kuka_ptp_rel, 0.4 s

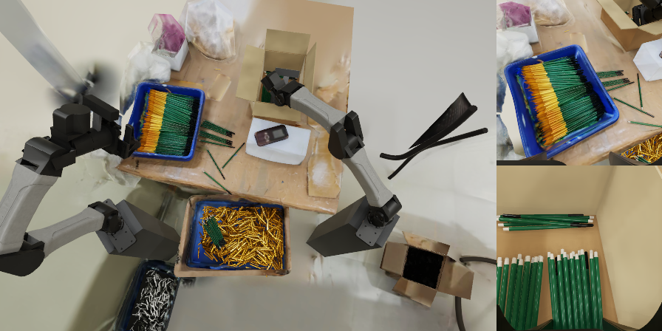R joints -12 154 139 -50 37 44, 500 -172 19, 65 -25 -72, -28 -96 9, 54. L joints 25 55 70 -56 4 3, 212 354 265, 63 -40 -66, -54 -84 0, 74. Camera -164 3 1000, 36 -1 -93, -2 -100 1

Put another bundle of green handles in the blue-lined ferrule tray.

R: PTP_REL {A1 1.84, A2 -2.54, A3 6.56, A4 2.36, A5 -0.10, A6 -11.11}
R: GRIP(12.4)
L: GRIP(73.8)
